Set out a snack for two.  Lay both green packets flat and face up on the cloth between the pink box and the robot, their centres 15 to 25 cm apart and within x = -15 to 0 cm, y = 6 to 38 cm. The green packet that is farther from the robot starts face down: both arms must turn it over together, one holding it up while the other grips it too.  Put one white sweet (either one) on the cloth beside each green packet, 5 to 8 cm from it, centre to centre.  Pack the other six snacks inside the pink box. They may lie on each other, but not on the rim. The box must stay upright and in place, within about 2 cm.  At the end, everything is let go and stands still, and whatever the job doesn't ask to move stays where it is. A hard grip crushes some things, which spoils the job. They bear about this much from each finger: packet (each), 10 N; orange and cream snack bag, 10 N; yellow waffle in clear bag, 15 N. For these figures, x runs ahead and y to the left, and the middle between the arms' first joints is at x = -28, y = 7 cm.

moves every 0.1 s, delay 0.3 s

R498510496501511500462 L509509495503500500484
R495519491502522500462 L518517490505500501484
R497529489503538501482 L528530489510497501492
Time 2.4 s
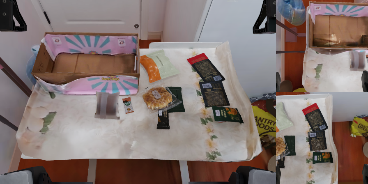C560 R570569323498589546600503499098 L433567323499588548600500502098

R502531489504551502500 L533538491513493500500
R504537489503556503500 L537551487510491499500
R503540489502555503500 L538559484507490498500
R501543490502554502500 L539561483507490497500
R500543492502552500500 L538559484508489497500
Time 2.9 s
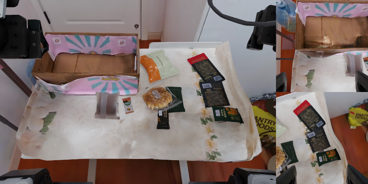C560 R566584321514590542593503463060 L447583320500581558600500500083

R499544494502552500500 L539561484507490498500
R498544494503551499500 L539564484505491500500
R496542494505550499500 L535558485504493501500
R495541493505549499500 L531551487504496501500
R495541496505545498500 L515537500505495501500
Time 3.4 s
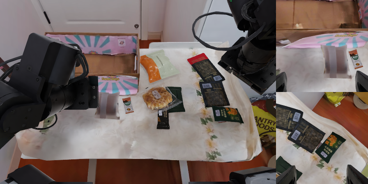C560 R563606315534592519551499414060 L471615310504578563600498497083

R494541498504541497500 L501529511504494502500
R501537498503529497500 L492525518502494503500
R509534496503519497500 L491524519501496503500
R514529495502510497500 L491516513500498504500
R517528494499506497500 L495508505499500504500
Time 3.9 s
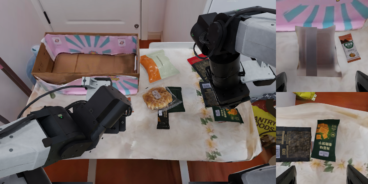C560 R561622314541591501507498400060 L478631310502576564600498499083

R514518495498503497500 L499500503
R510508497499501497500 L500498503
R506501500 L501498503
R506500501 L501498503
R506499501 L501498503
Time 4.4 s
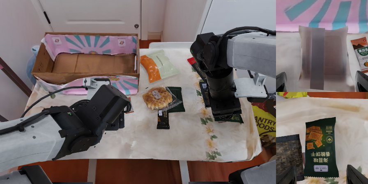C560 R564632312541591498499498400060 L475635313497577564600502502083

R506499501 L501497503
R505499501 L501497503
R503499501 L501497502
L502498502
L502498502
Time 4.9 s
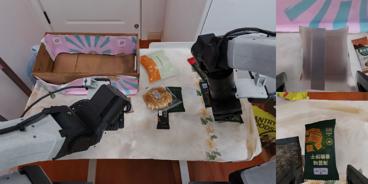C560 R565632312543590498498499400060 L475635313497577564600503502083

L501498502
L501498501
L501498501
L501498501
L501498501
L501498501
L501498501
L501498501
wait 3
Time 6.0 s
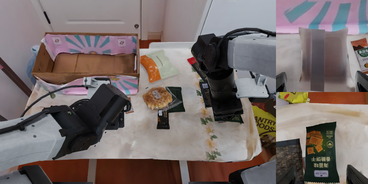C560 R565632312543590499499499400060 L475635313497577564600502502083

hold
R504507499499501500500 L507500507503498498500
R508514498 L513499515505495497500
R510521496 L506513515502496499500
R510524496498499500500 L496526510498498501500
R509520495497499499500 L490529503496499503500
R508516492496499499500 L487531498493500505500
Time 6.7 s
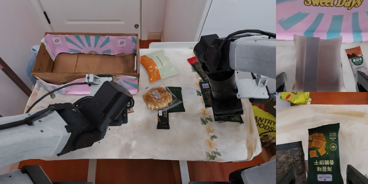C560 R568636313543590500497502400060 L479635319499574568600498504083

R504510494496499499500 L490524493494501505500
R502505497 L493517491495502503500
R501502498 L495511491496502502500
L494511491496502502500
L494511491496501502500
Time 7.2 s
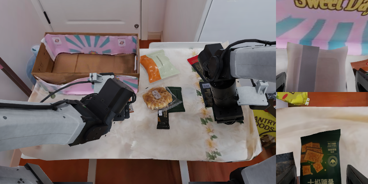C560 R569641312543590499497500400060 L478640322496574567600500506083

L494511491496501502500
L494511491496501502500
L495510492497501502500
L496508494
L498505497
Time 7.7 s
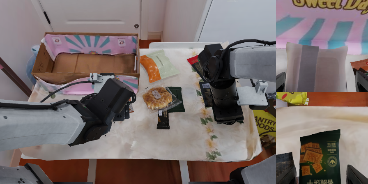C560 R569641312543590498497499400060 L477641321496575566600500506083

L499502499
hold
hold
hold
R499499501501500501486 L500499500500500500476
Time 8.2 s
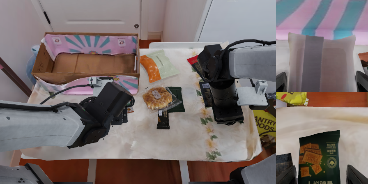C560 R570641312543590498498499400060 L476643319495576564600502505083

R499499501501500501486 L500498500500500500476
R499499501500500500493 L500499500500500499489
R499500501 L500500500
R498481509504500501500 L505483502502500497500
R497463516508500502500 L511466504505500495500
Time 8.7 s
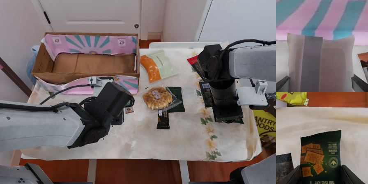C560 R570641312543590498498499400046 L476643320495576564600502505061

R498461511506500501500 L509463498504500496500
R499468502502500501500 L507464495504499497500
R500484496 L505473491502499498500
R500491500 L504477493503498499500
R499492504503500501500 L506479501504498498500
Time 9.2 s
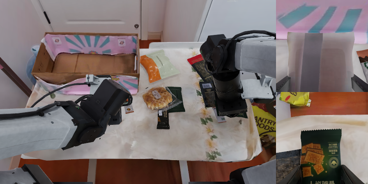C560 R570632312543590498498499400046 L475637316495578563600503504061

R499492504503500501500 L507481506505498497500
R499493504503500501500 L508483508506498497500
R498493505503500501500 L507484507505498497500
R498494504 L507484507505498497500
R499496503 L507484507505499498500
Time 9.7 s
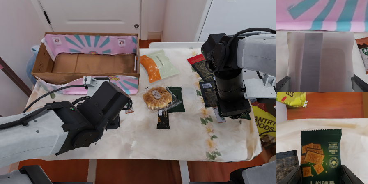C560 R570632311543590497498497400046 L474635313494579561600504504061

R499498501 L506487506504499498500
L503493503
L500497501
hold
hold
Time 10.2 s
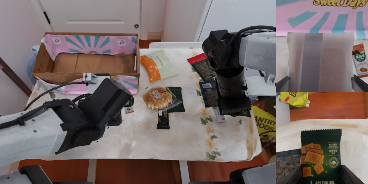C560 R570630312543590498498499400046 L476632315495577564600502505061

hold
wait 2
L505477504503500498500
L509454508505500495500
L508440507505501495500
L503441502503501498500
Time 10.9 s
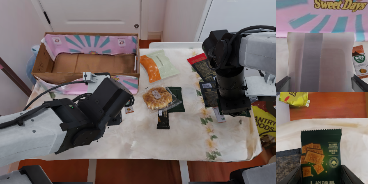C560 R570630312543590498498499400046 L476628315495577564600502506061

R487496499501493500495 L501452502501503499500
R473492498503486500495 L504457507501505498500
R454490494502474500495 L494476520498506499500
R443492489500467500495 L483494529493507502500
R435491491501464500495 L468506541489507503500
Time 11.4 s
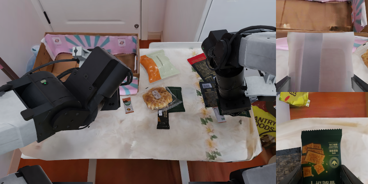C560 R564628312542591505508502400045 L477605317499574567600498504061

R431489495502464501509 L463508550488509502500
R434493495501465500500 L460509556489510501500
R437499494499465498500 L460511558489512500500
R437505489498464496500 L464514557490512499500
R435507488498462495500 L466514556493511498500
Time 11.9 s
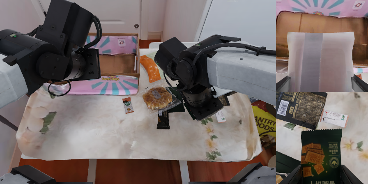C560 R538623311533591526550507414045 L460604334493581559599502510061

R432505489499461497500 L476526545494510497500
R432504489500460497500 L482539536495509497500
R430504489501459497500 L491559517492508497500
R428505489502458497500 L493571504490506497500
R444523487500462494500 L498569493490505497500
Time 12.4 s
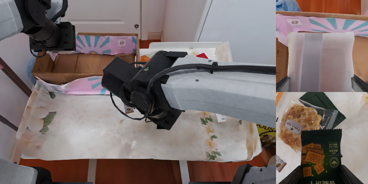C560 R507622306514590540589507454045 L444614356494587550600504505061

R463541484498465491500 L499567484489504496500
R486551485497476489500 L501553485492503496500
R503555485496484488500 L501542487494502496500
R511549488496492489500 L501531488495502496500
R511542489497495491500 L501523489495502496500
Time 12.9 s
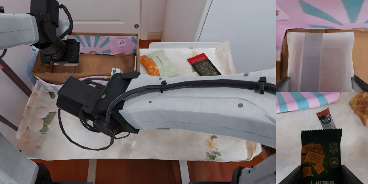C560 R487630303496589545600508494045 L442633358495590544600504502061

R509530491498496493500 L501518490495502497500
R509522491498497494500 L501516490496502497500
R508516492498497494500 L501516491496502497516
R507515492498498495500 L501517490496502497516
R507515492498498495500 L501517490496502497508
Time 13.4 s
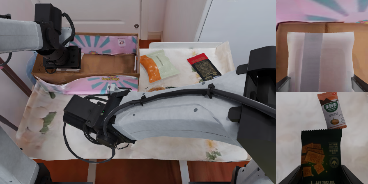C560 R488638302498590544600503498045 L442636357496590543600504502061

R507515492498498495500 L501517490496502497500
R507513494498498496527 L501516491496502497500
R504508496499499498527 L501511494497501498500
R501503498500499499513 L501505498
R500502499
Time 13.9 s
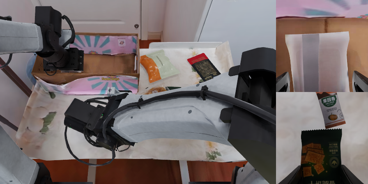C560 R489642301501591542600499499065 L442639355498591540600502501076

hold
hold
hold
hold
hold
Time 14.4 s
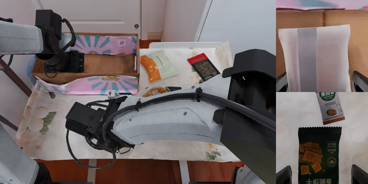C560 R490642300502591542600498500071 L443640355499592540600501500076

hold
R494477503501501503500 L499475507504500500500
R487455506503501507500 L499450514507500500500
R488446508503498508500 L504433511507496500500
R489441511504496511500 L509419513509493500500
R519458514502495506500 L531426509509489500500
R546476515500494501500 L552439506508486500500
R568487520500494499500 L569456502505484500500
R572490521500492499500 L571465500504481500500
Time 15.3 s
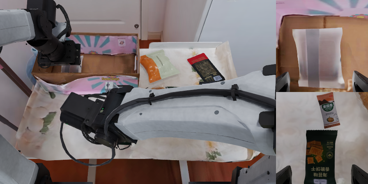C560 R493629302498590543600501504071 L448623354498592538600500505076

R569489522500490500500 L570466502505479500500
R567488522500488501500 L570471503505478500500
R566490521501487501515 L571476502506478500523
R565490521501486501515 L573479501507478500523
R563483526503486500506 L573484499506479501511
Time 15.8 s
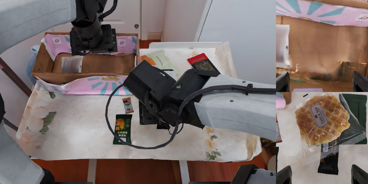C560 R525627311498591542600499505075 L480613351492593535598502518082

R562476532506486500500 L573487499506479501500
R560480532506488500500 L576488506510481497500
R558481535507490501500 L578488512513484494500
R536502526503490502500 L554507508510488496500
R518522515499491502500 L530528503507491499500
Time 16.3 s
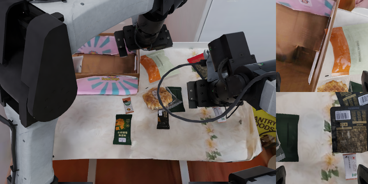C560 R557624321500590543600498506086 L513612351485593534594503534098

R501527509498492503500 L505539503503493503500
R497529504497495503500 L492543504501495505500
R497516502499498503500 L488539505500497506500
R498505501500499503500 L488532506500498506500
R498498502501500503500 L490517507501498504500
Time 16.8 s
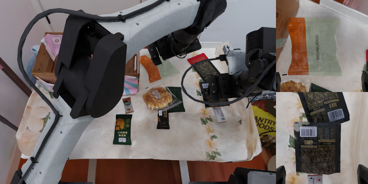C560 R564634327497591541599498513086 L524625352485592536591499541098

R498497502502500503500 L491507506502498504500
R498497502502500503500 L494500503503499503500
R498497502501500503500 L496499502503499503500
R499497501 L495498502502499503500
R500497501 L496496503503499503500
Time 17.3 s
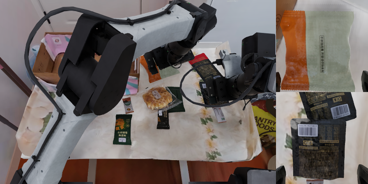C560 R564635327496591540599499514086 L522632353483592534591501542098

R500497501 L497496502502500503500
R500497501 L498496501
R501497501 L500497501
R501497502 L501497501
R501497502 L502498501
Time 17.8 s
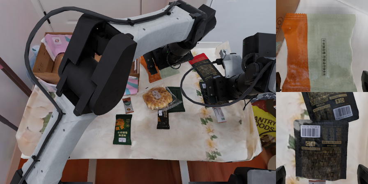C560 R563635327494591540599501514086 L521632354480591536590503543098

R501497503 L503498501
R501497503 L502498500
R501497503 L502499500
R501497503
R501497503
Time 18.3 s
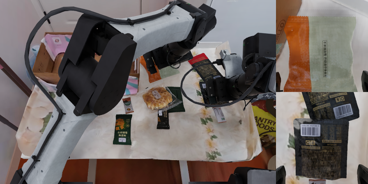C560 R564635327494591540599501514086 L521631354480591537590502543098

R500498502
hold
hold
hold
hold
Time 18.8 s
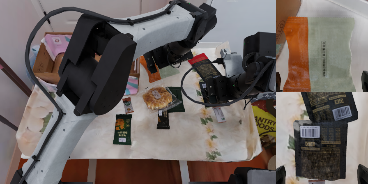C560 R564634327494591540599501514086 L521631354480591537590502543098

R499507503500502499500 L499510501499500499500
R497515505500503499500 L497519503498500498500
R497522507499504499500 L496527504
R496530503497503499500 L492534505497501500500
R496532497495502499500 L490533504496500500500
R495532491493502499500 L490529501495500501500
R496526488493500500500 L491518499497500501500
R498518488494499501500 L493509500499500502500
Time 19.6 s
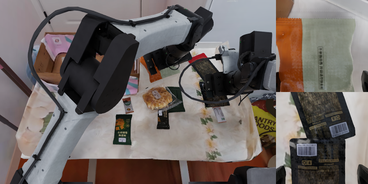C560 R564638334496589546599499511086 L520638358482591537590501543098

R499514488495499501500 L494506499
R498514489495499501500 L495505499
R498514489495499501500 L495505499
R498514489495499501500 L495505499
R498514489495499501500 L495505499
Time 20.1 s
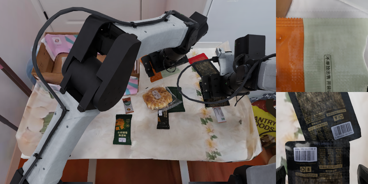C560 R563640334496589545599499511086 L520640358481591537590501543098

R498514489495499501500 L495505499
R498512490496499501500 L495505499
R499508492 L495505499
R500504496 L496503500
L498502501
L499501501
hold
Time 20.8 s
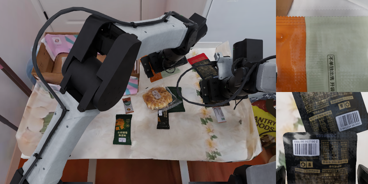C560 R563643332494591541599501511086 L518641357480591536590503543098

hold
hold
R500499500500500499483 L500499500500500500486
R500498500500500499483 L500498500500500500486
R500499500500500500492 L500499500500500500493
R500500500 L500500500
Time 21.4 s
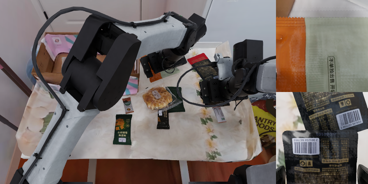C560 R563643331494591541599501512077 L518641358480591536590503543091

R500478508504500499500 L507487503502500498500
R501456515507500499500 L514474507503500497500
R501456510505500499500 L515468505502500498500
R501460510505500499500 L517465502502500498500
R500475505 L515471499
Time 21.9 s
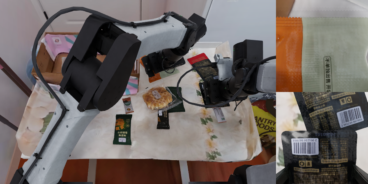C560 R563642329494593537599502512071 L518641358479591536590504543087

R500483506 L515477499
R501483510505500499500 L514484498
R501483511505500499500 L513488497
R501483511505500499500 L512489497
R501485510505500499500 L511489497
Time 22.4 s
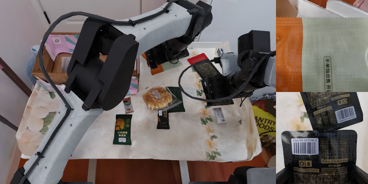C560 R563636329494593537599502512071 L520633359479591535590504543087

R500491506503501499500 L511489497
R500496502 L511489497
L510491498
L506494499
L502496500
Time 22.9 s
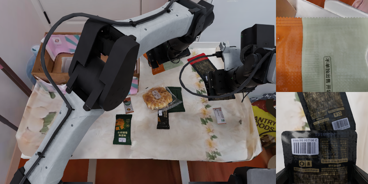C560 R563632332494591541599501512071 L522632359480591536590503543087

L499498501
L499498501
hold
hold
L502479503501500499500
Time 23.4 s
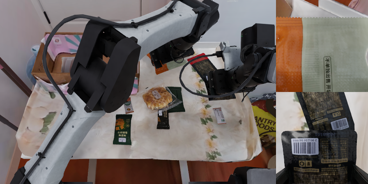C560 R563632332495591541599500511070 L523631358481591537590502543087

L504460506502500497500
L505446506504501496500
L502445503505502496500
L495457505504505497500
L491466511504508497500
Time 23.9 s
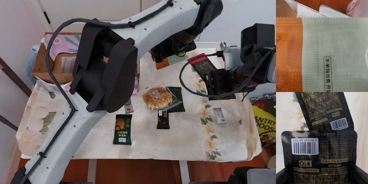C560 R563632332495591541599501510070 L524618359482591538590500543087

L461481504500512501500
L434482498499514502500
R488489509502500500500 L410481490497516503500
R476477518504500500500 L408481490498518502500
R459470521503504501500 L414491489497520502500
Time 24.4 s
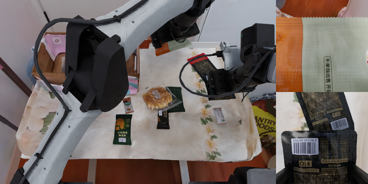C560 R563632332495591541599501511070 L516611360486590542593498536087

R450471517500509501500 L419500487496522502500
R443474515499511501500 L422503487496523502500
R442478517498511501500 L424501487497524501500
R441480519498511500500 L425498490499523500500
R441479521499511500500 L426496493501522500500
